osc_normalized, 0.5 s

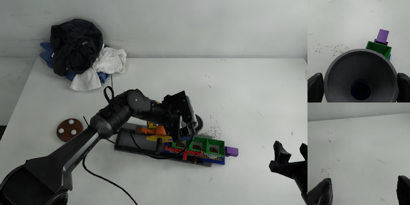R 234 -325 262, 90 -12 -42, -13 -99 1, 56. L 335 -83 216, 13 -76 -64, -99 -15 -2, 65. Camera 18 25 774, 57 0 -82, 0 -100 0

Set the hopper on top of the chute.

[0.000, 0.000, 0.000, 0.000, 0.000, 0.000, -0.14, 0.005, 0.003, -0.037, 0.000, 0.000, 0.000, -0.09]
